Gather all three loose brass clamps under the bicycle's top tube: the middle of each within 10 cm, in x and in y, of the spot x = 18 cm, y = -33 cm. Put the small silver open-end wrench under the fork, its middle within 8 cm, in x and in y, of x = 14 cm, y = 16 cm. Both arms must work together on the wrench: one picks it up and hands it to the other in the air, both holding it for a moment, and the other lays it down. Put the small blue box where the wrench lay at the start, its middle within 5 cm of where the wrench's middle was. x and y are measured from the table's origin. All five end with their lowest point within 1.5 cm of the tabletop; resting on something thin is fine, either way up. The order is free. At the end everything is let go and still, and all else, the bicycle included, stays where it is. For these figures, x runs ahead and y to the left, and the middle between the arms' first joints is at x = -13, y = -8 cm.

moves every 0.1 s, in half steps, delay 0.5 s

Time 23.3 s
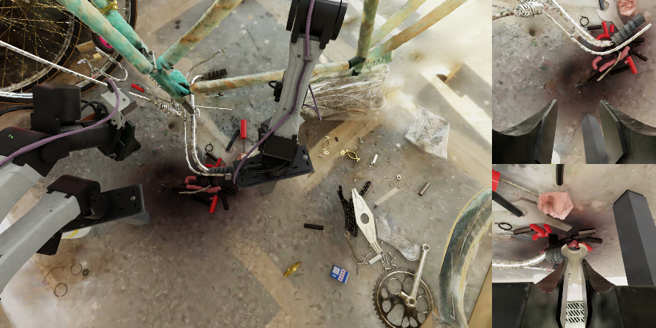C573 R513712331482596480561495421013 L429658315543577547574499433048

R425468499503518507490 L514556486495506509500
R410464495503514507490 L523568479492510511500
R426468505505514507490 L511560481493506509500
R426468511507518509490 L512554488497502508500
R420466508507518509490 L515552492499502508500
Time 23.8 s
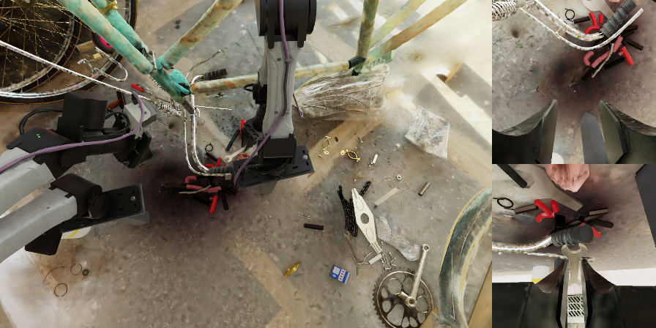C573 R499708328480595478560494420013 L435666312546580540567499425048

R411464503506514511490 L524556491497506508500
R424468507506514511490 L512552490497502508500
R434470510504516511490 L508544499499498506500
R440470509504516511490 L507532505503496505500
R438470511506512511490 L505534505501494506500
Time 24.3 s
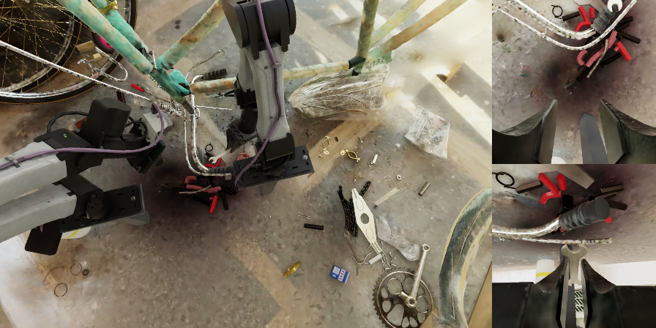C573 R486705325479595476560493421013 L442674310547582533558499419048

R439470515508510511490 L502530502499494506500
R444472520508510513490 L502524502501494504500
R448472523510510514490 L498520502499494504500
R452472523510510514490 L498518502501494504500
R450470523510508514490 L496520499499494506500
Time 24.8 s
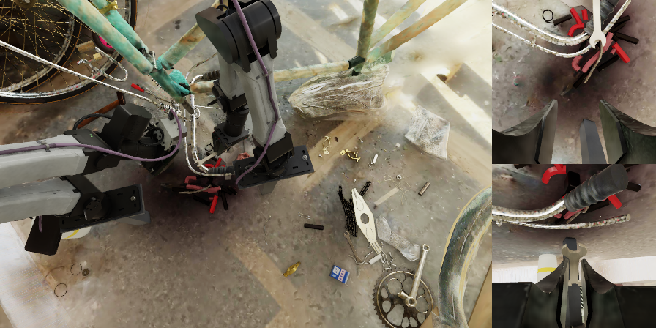C573 R477702321479595475559492420014 L446681310546584528555498416048

R450470523510508514490 L496520499499496506500
R450470523510506516490 L496518499499496506500
R458472522510506514490 L494514499499496504500
R462474523508506513490 L494510499499494504500
R466476523508506513490 L490508499499494506500
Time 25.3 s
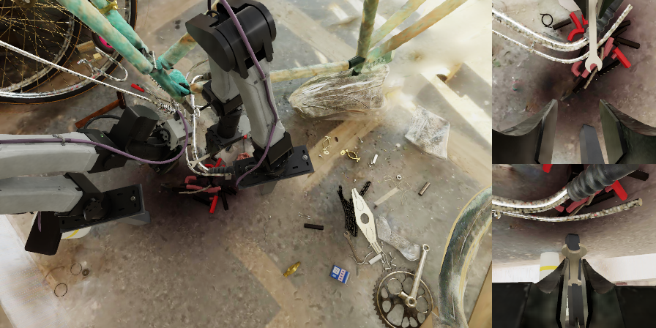C573 R472701320479595475558492419014 L449683311547584529555498417048

R468476524508504513490 L488510496499494506500
R471476520508504513490 L488510496499496506500
R471476520508504513490 L486510496499496506500
R473478518508502513490 L487510494499496506500
R480486511507502509490 L489508494499498506500
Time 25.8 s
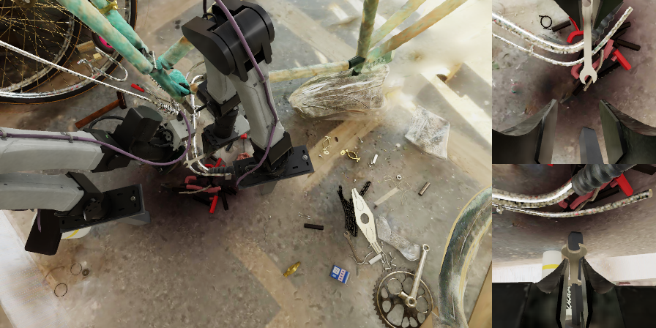C573 R470701320478595476557493418014 L450684312547583529555498417048

R489494506503500505490 L491508493
R496498501 L491506493
L493506493
L493506493
L493506493
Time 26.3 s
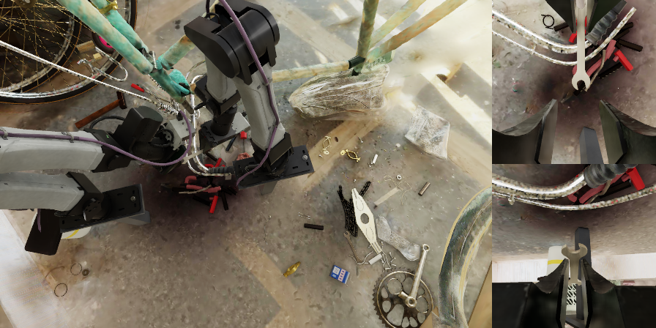C573 R467698322473594480556498417014 L449685312545584531556500417048

L495506493
L495506493
L495504493
L495504493
L497502495
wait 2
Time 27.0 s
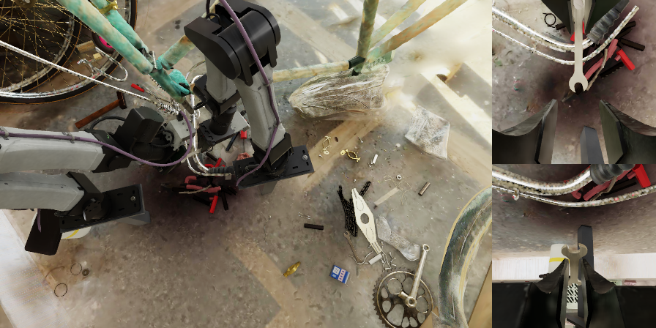C573 R466698322472594480556499417014 L449685312544584531557500418047

hold
L515514508498500500500
L526526518496500501500
L537528526
L548506542507500493500
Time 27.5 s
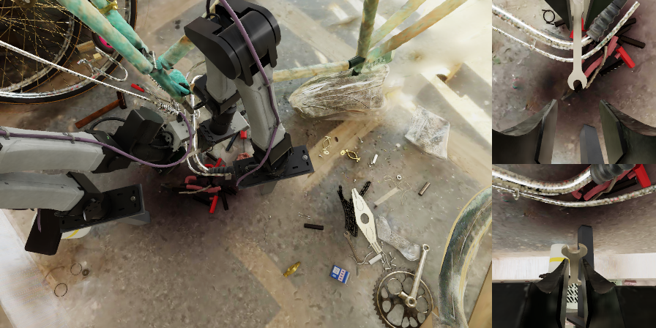C573 R466698322472594480556499417014 L448686311544585530557500418047

L559492553512500486500
L553492552512500488500
L546498545510500489500
L543498539509500491500
L539496536509500491500
L539494536509500491500
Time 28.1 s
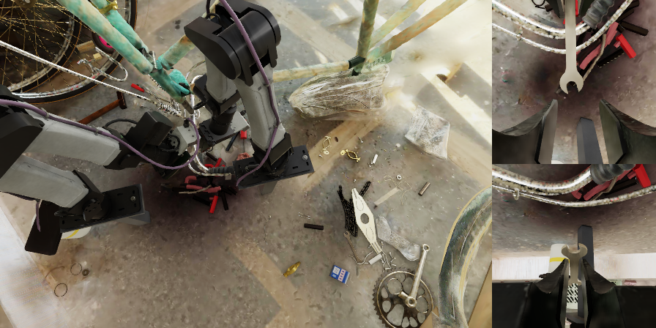C573 R466698322472594480556499417014 L449693310539589523556497417047

L539496538509498491500
L537496536507498491500
L534494533507498491500
L530490529509498491500
L526488526509500491500
